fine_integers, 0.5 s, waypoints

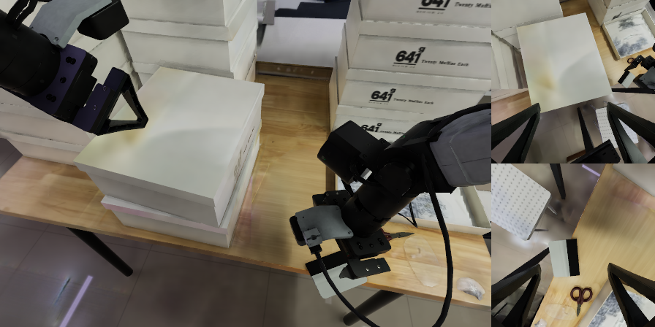R 219 -69 95, -7 22 -97, 95 30 0, 98. L 283 255 351, 47 -24 -85, -47 -88 0, 98. Camera 25 63 553, 64 6 -77, 6 -100 -3
21896,-6872,9533,-17467,-23793,-2035,9819,28271,25544,35054,28185,-7028,8008,9766

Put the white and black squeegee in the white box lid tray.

20106,-9552,5887,-17396,-26140,133,9820,28297,25540,35039,28191,-7010,7986,9777
